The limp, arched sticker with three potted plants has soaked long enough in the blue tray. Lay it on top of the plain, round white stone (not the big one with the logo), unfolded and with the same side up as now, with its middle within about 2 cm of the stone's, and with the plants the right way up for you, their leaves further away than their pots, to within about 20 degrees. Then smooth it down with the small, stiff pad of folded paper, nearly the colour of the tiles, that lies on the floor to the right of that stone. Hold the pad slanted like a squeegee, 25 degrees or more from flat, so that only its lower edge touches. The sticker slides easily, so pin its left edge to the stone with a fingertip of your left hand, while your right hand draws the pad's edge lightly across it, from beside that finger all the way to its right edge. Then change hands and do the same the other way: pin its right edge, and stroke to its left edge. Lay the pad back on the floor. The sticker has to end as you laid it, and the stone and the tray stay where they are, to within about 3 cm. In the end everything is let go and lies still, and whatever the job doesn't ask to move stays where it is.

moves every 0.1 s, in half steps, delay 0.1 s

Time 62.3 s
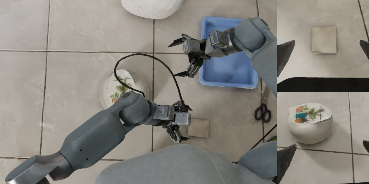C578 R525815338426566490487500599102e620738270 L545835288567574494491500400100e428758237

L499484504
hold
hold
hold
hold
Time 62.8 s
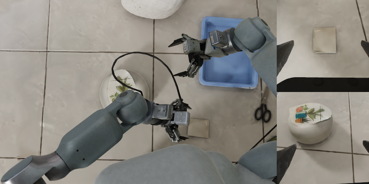C578 R525815338426566490487500599102e620738270 L545833289567574494490501400101e427758237

hold
hold
hold
hold
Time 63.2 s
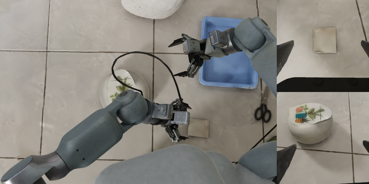C578 R525815338426566490487500599102e620738270 L545833289567574494490501400101e427758237

hold
hold
hold
hold
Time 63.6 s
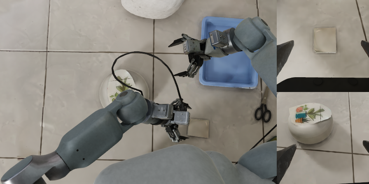C578 R525815338426566490487500599102e620738270 L545833289567574494490501400101e427758237

hold
hold
hold
hold
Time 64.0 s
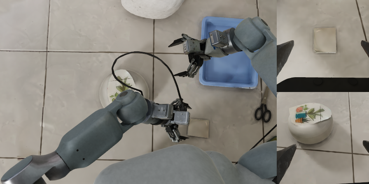C578 R525815338426566490487500599102e620738270 L545833289567574494490501400101e427758237

done
